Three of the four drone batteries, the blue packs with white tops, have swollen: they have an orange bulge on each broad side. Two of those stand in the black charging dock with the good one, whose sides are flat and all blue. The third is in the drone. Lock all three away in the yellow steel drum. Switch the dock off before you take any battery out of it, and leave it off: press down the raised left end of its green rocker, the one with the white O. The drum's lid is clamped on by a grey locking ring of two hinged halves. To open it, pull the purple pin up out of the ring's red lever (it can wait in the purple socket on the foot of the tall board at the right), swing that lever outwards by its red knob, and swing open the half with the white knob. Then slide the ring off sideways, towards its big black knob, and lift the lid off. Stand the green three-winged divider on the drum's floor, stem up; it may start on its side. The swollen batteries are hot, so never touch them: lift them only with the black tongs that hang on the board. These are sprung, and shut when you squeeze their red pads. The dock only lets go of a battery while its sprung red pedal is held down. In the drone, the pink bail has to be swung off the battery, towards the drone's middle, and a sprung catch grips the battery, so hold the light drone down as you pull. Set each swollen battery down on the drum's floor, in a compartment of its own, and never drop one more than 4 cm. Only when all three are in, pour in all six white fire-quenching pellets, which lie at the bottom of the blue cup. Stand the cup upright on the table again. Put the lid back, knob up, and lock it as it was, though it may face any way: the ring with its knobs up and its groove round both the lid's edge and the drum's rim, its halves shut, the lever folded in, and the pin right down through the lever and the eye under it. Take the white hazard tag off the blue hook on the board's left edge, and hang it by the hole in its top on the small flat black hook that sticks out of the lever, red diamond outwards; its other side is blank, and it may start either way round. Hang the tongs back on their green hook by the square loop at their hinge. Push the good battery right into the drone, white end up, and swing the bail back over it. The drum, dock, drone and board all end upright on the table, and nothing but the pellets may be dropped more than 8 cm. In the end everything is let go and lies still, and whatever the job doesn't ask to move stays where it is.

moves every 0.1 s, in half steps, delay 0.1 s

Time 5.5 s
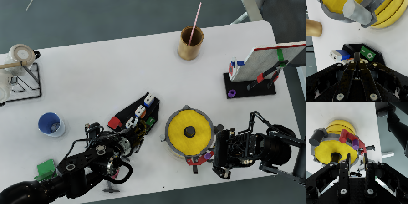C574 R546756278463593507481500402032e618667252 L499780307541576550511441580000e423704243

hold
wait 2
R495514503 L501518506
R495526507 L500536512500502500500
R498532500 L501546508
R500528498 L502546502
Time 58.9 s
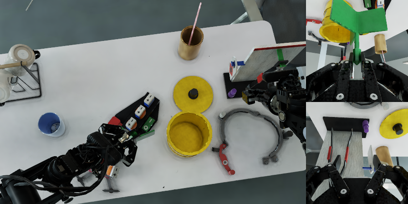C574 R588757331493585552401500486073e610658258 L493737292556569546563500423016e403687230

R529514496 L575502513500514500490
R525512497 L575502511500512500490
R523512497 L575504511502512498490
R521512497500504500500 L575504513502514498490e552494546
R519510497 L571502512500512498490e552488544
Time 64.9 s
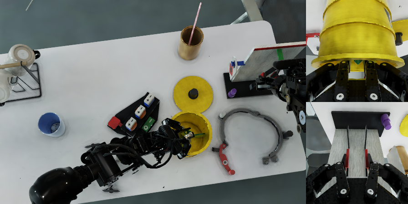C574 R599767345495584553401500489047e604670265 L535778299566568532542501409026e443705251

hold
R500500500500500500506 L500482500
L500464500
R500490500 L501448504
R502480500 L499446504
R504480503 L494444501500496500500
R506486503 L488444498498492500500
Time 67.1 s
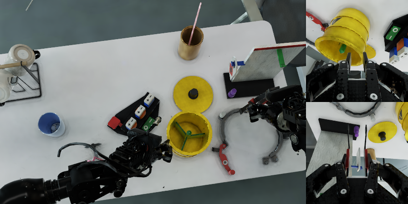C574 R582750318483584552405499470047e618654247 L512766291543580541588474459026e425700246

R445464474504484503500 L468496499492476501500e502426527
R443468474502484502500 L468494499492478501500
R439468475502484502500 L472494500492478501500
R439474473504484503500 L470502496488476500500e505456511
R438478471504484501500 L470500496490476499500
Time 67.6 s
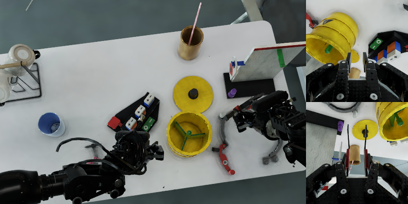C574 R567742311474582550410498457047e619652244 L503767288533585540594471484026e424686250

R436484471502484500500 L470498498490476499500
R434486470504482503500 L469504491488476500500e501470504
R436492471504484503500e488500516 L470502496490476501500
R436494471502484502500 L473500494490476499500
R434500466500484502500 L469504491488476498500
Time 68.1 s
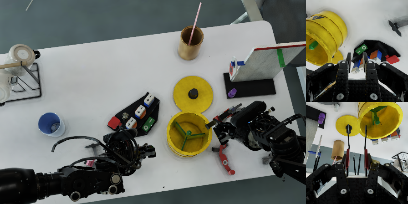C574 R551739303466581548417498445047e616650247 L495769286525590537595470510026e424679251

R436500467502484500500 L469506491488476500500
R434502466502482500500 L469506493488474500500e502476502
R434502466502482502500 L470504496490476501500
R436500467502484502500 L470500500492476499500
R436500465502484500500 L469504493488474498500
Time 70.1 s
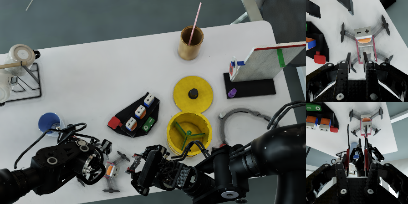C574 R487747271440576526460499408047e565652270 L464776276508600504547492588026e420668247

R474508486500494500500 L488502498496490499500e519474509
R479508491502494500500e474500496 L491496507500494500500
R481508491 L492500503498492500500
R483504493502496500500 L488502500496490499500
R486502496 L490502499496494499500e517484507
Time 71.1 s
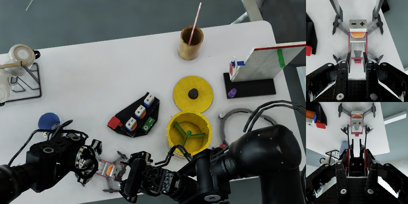C574 R478751266438575521468500405047e556655269 L458777274508600497532500595026e423663249

Le512490504
L503496507
L503498505
L503498505
L501498504
hold
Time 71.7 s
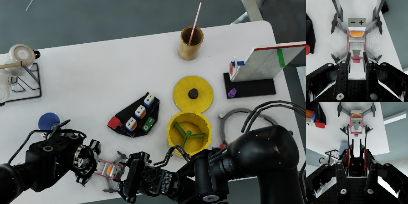C574 R477751266438575521468500405047e555656269 L457778274508600496531501595026e424662249

hold
hold
R496512501 L502518500500500500474
R490522503 L502536500500500500474
R490526501 L501546494500500500487
R492524501 L499548494
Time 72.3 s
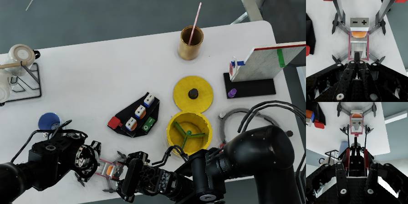C574 R476754267437575521468500405047e554658270 L458782275509600497531500595000e425665250

R494522501e501528508 L499546494e522526515
R494518501e505528509 L501542494e524524516
R496516501 L503532496
R496514501 L501528496
R498514500 L499524496
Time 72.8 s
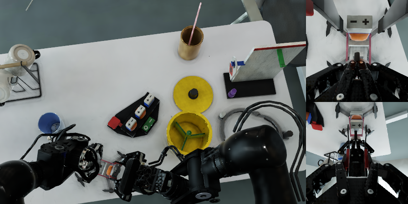C574 R474758267437575521468500405047e553664271 L457791274509600497530500595000e429671253

R498514502 L499522496
R496514501e507524507 L501518496
R496512499e509526507 L501516496
R500508500 L500516498
L498516498e513508506
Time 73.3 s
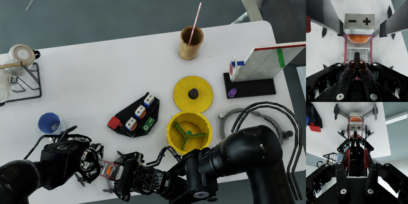C574 R473761267437575521468500405047e553668272 L458796274509600497530500595000e430675254

L498516498e515508506
L500514500
L500508498
Re510508503 L501504496
Re510508503 L501504496
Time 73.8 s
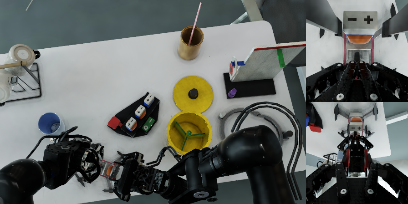C574 R473761267437575521468500405047e553668272 L457798274509600497530500595000e432677254

L501504496
L501502496
L501502496
L501504496
L501504496
L501502496
L501502496
L501504496
L501502496
L501502496
R500500500500500500490 L501502496
L501504496
R500500500500500500460 L501504496
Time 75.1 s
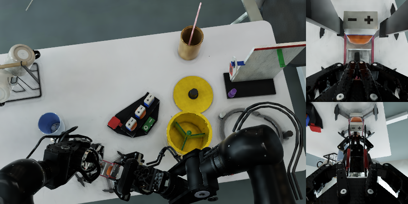C574 R473761267437575521468500405043e554669272 L457798275509600497531500595000e432677254

R500500500500500500460 L501502496
R500500500500500500460 L499502496
R500500500500500500460 L501502496
L501502496
R504492499 L499504496
R507484497 L501504496
R511474495 L501502496
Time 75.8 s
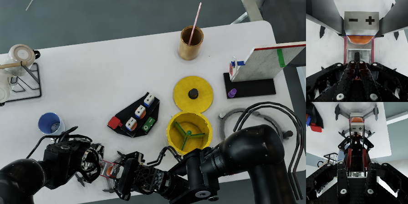C574 R473760267438575521468500405040e555668272 L457798275509600497531500595000e432677254

R513468496 L499502496
R515460494 L501502496
R517456494 L501504496
R526448502498502498490 L499504496
R537440509497506495490 L499502496
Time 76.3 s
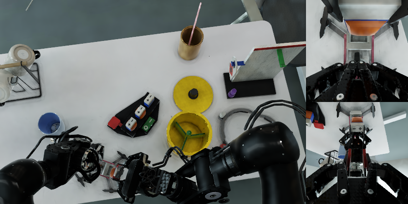C574 R478752266438576520468499405040e560661272 L457798275509600497531500595000e432677254

R521458511 L501502496
R526466518499508496490 L501504496
R541460522495514491490e525440477 L499504496
R540450530497516493490e529432470 L499502496
R544448533497516493490 L501478496e506476501
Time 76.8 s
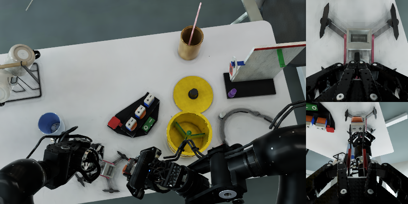C574 R487741269445580522459497409040e568649269 L457798275509600497531500595000e432676254

R550450533495516491490 L501454496e502454498
R546452533495516491490 L501436504
R542456532495516493490e529452464 L495432503
R542460532497514493490e525456463 L500438516504502501500
R546464535499514494490 L504442529506504499500
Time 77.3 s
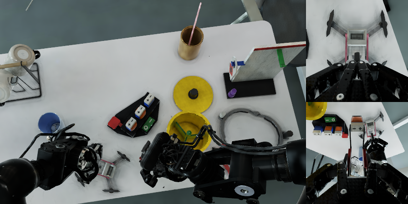C574 R499731276456586524446496416040e577638261 L458786274509600497531500595000e431666253

R547472535495516493490 L510468546513508496500
R549476535495516493490 L514492561517512494500
R549480535497516493490 L515504563517512494500
R552486534495516493490e519486480 L517506561517512494500
R552494534495514493490e515488482 L518506559515512494500
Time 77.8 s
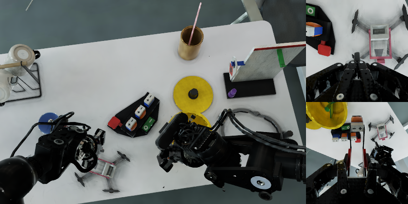C574 R513725284466590525435497424040e585634256 L461781288513599509539486591000e432663253

R550496533495514493490 L518506559515512494500
R544500529497514493490 L516506555515510496500
R539502526497512495490 L515508549513510496500
R533502521497508495490 L512506540511508495500
R528504518497508495490 L509506534510506497500
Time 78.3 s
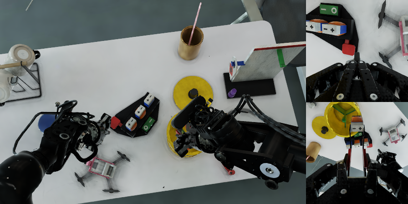C574 R525725291474593525427498431040e588633254 L465781303519596521547472584000e434668255

R522504513496508497490 L508506527508506497500
R520504513498506498490 L509506522507506497500
R517504510498506498490 L505504519
R515504508e493494495 L506504515504504499500
R513502508498504498490e493492495 L504504513
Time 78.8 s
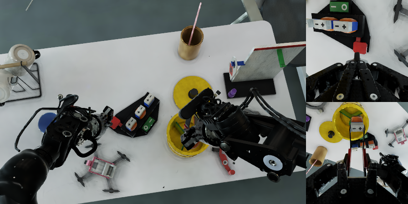C574 R530727294478595524424499436040e589634254 L467782310522594526550466579000e436671256

R509498509 L503504510502502498500
R509500507500502498490 L503504510
R511502506498504498490 L505504511502502498500
R511504508 L505504509504504499500
R511504508498504498490 L503504510
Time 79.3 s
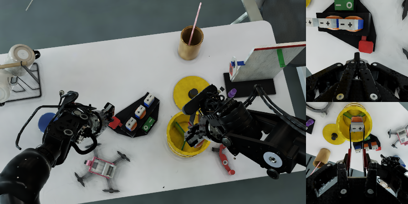C574 R533727296480595523422499437040e589633254 L468782314524593529551462577000e436673256

R508502503 L501504504
hold
L501502496
hold
hold
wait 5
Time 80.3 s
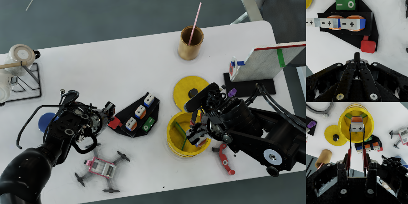C574 R534727297482596523421500439040e589633254 L469782314525592529552462576000e437674256

R505510497507500505490
R509522493515500510490
R508546489507502507490
R503564492
R501572494
R501574492
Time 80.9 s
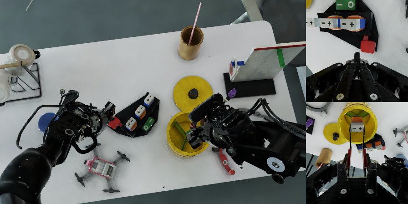C574 R535737297478593530420500440040e592637257 L469782314525592529552462576000e437674256

R501570492
R499568492
R499556494
R499548494
R498538498
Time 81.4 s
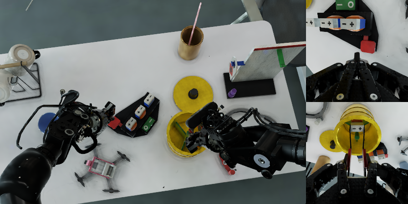C574 R535753296478593530420500439040e588645264 L469782314525592529552462576000e437674256

R499534496
R498528498
R498524498
R498518498
R499516496
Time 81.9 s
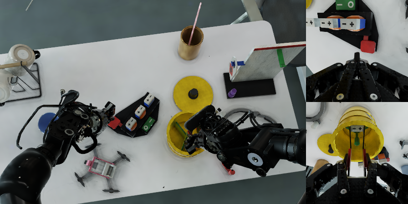C574 R535760296478593529420500439040e585650267 L469782314525592529552462576000e437674256

R498516498e487504506
R498516500e487504506
R498514500
R498514498
R498510498
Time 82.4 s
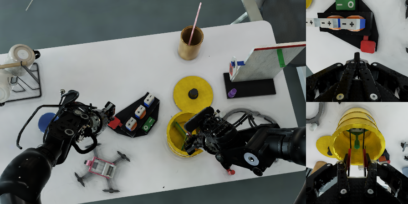C574 R535763296478593529420500439040e584652269 L469782314525592529552462576000e437674256

R498504498
hold
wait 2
R498500498500498500514
hold
hold
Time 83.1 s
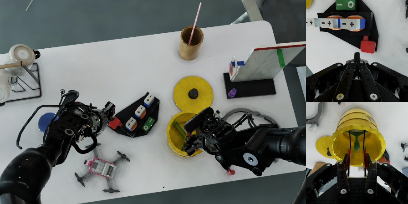C574 R535764296478593529421500439047e583652269 L469782314525592529552462576000e437674256

R500500500500500500491
R500474500500500500488
R500446500500500500491
R497426506502500500495
R497422506
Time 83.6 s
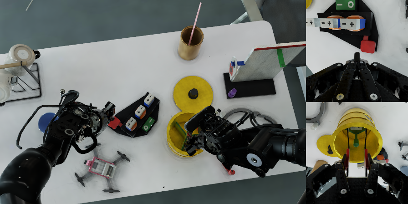C574 R535758295478593528421500439047e585648266 L469782314525592529552462576000e437674256

R499420508
R499418508504500503507
R479428517505498505500
R460438525505494505500
R449460533505490505500
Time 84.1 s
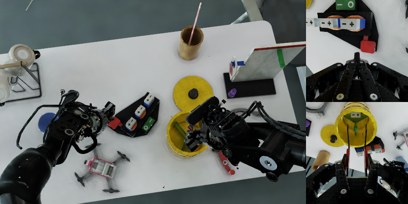C574 R533739297477593529422500438047e588638259 L469782314525592529552462576000e437674256

R442480536507490505500
R443502534505490505500
R441514534505488505500
R443522532505490505500
R443526530505490505500
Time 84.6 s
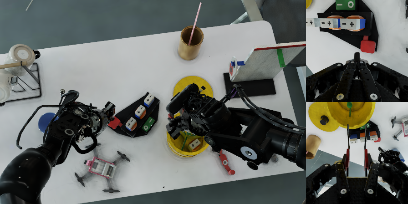C574 R518737306469590532428500431047e580640263 L469782314525592529552462576000e437674256

R443530530503490505500
R445532531503490505500
R447532529505490505500
R450530525505492505500
R456526522503494505500
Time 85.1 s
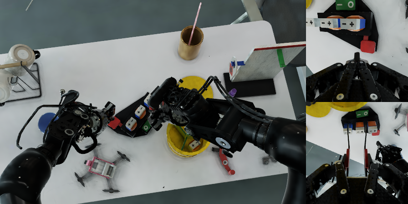C574 R504744314463587533435500424047e570649269 L469782314525592529552462576000e437674256

R461522519501494504500e480538515
R469516516502494502500e486534512
R476516513502496502500
R480512511
R480510509502496502500
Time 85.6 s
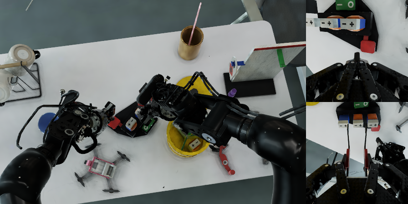C574 R496749319459585533438500421047e565657271 L469782314525592529552462576000e437674256

R485508508
R487508508
R489506508502498502500
R489506506e501520506
R489506506e501520506
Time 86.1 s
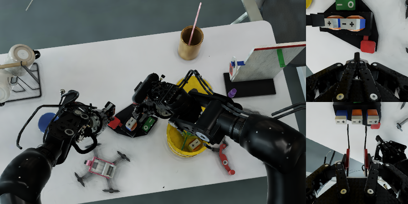C574 R492751320457584533441501419047e562660272 L469782314525592529552462576000e437674256

R491506507500500502500
R495504505
R497502504
hold
hold
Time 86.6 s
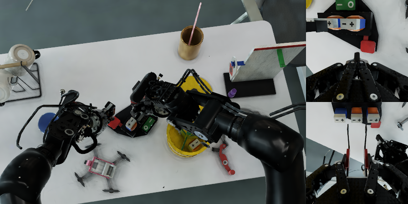C574 R491752321456584532441500419047e562663273 L469782314525592529552462576000e437675256

hold
R502502500500500498500 L500520500
R502506498498500498500 L500540500
R502516498 L503548496
R502526500 L505546497
R500526500 L504540499
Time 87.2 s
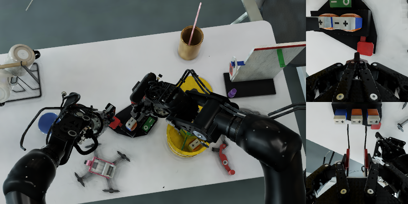C574 R491754321457584532441500419047e562664273 L468789315524592530552462577000e438680256

R500522500 L505534497
R500518500e507524505 L502528498
R500518500e509526505 L502524498e497528493
R504516503 L502520498e495524493
R504514503 L498518498
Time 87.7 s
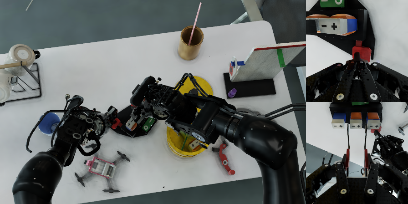C574 R491759321456584532441500419047e562669274 L469796314525592529552462576000e439688256

R500512500 L498516500
R500512500 L504514499
R502512502 L505516497
R500512502 L505518497
R500508500 L505514495
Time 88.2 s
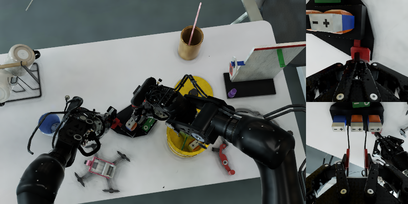C574 R491762321457584532441500419047e562671274 L468800315524592530551461577000e440692255

Re508512501 L505508493
Re508510501 L507504491
L507504491
L505504493
L503502496
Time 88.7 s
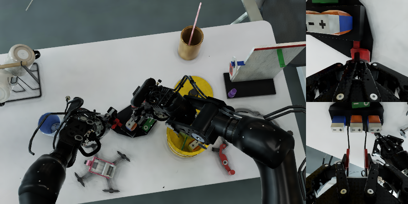C574 R491763321456584532441500419047e562673274 L468801315524592530552461576000e440693255

L503502496
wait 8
R500500500500500500490
hold
R500500500500500500460
R500500500500500500460
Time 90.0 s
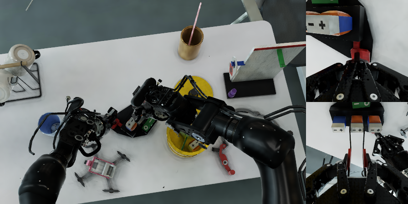C574 R491763321457584532441500419041e563673274 L468801315524592530552462576000e440693255

R500500500500500500460
R500500500500500500460
R500500500500500500460
R500492500 L500500500
R500482500 L500498502
R498466502
R497456504
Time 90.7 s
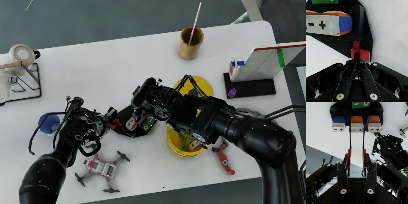C574 R492761321457585531441500419040e563671274 L468801315525592529552462576000e440693255

R497446504
R499442504
R504434501502494500490
R508428497502490500490e531464494
R508434499502492502490e529470494 Le488504496
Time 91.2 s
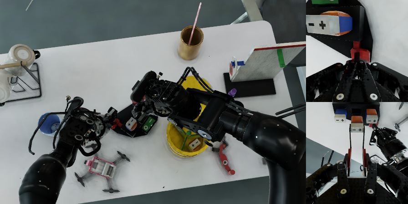C574 R492748320456585530444500417040e566663273 L468801315525592529552462576000e440693255

R515438492500490502490 Le489506494
R522434485500486500490 L494502499
R526428488502486500490 L494502499
R517454494502492502490
R524462487502492502490
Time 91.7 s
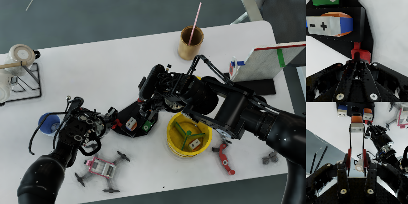C574 R497732317453585525453500412040e575654270 L469801315525592529552462576000e439694254

R536460473502486500490
R529466484502490500490
R533476481500492502490
R545480468500488500490
R551484469502488500490
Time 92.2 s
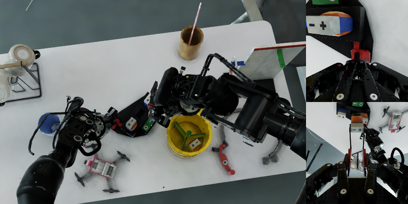C574 R505726310451585520462500407040e584649267 L468801315525592529552462576000e439694254

R547492470502488502490
R540498473500490502490 Le491506495
R536500477500492502490 Le489506494
R527500482500494502490
R523502483500494502490
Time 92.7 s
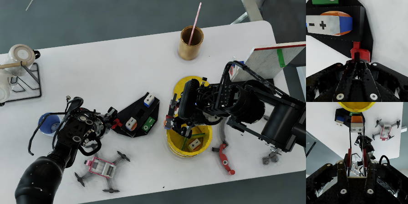C574 R516725303449584516472501404040e595647262 L468801315525592529552462577000e438695254

R518500486
R516500490500496500490
R511500492
R511500494500496502490
R511500494
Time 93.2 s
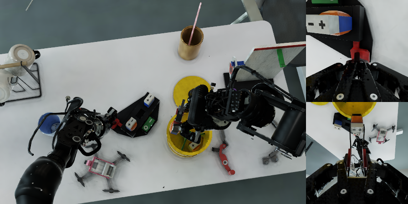C574 R520726300448584513476500403040e600647260 L468801315525592529552462577000e438695254

R511500494
R509502491500498500490
R509500493500496500490
R505498497
hold
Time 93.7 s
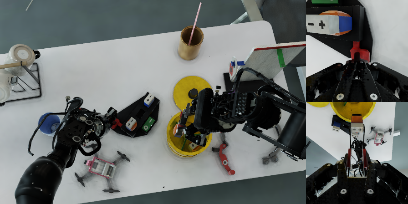C574 R523727298448584512478500402040e602647258 L468801315525592529552462577000e438695254

hold
hold
R495508503501498496490
R491516505497496490490
R492542501497496492490
R496564497
